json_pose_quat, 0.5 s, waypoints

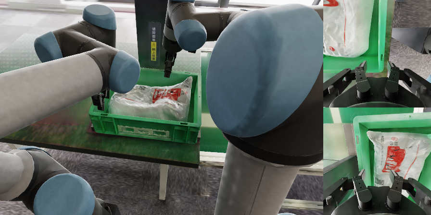R 534 89 214, 12 11 -99, -99 -1 -12, 59. L 328 279 205, -2 15 -99, -100 -3 1, 50. Camera -126 18 702, 67 10 -73, 16 -99 2
{"right": {"position": [0.534, 0.089, 0.214], "rotation": [0.081, -0.709, 0.700, -0.003], "gripper": 0.059}, "left": {"position": [0.328, 0.279, 0.205], "rotation": [0.048, -0.717, 0.693, 0.059], "gripper": 0.050}}

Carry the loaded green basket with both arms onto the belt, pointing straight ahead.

{"right": {"position": [0.601, 0.052, 0.194], "rotation": [0.061, -0.719, 0.690, 0.064], "gripper": 0.050}, "left": {"position": [0.314, 0.254, 0.194], "rotation": [0.086, -0.714, 0.689, 0.087]}}
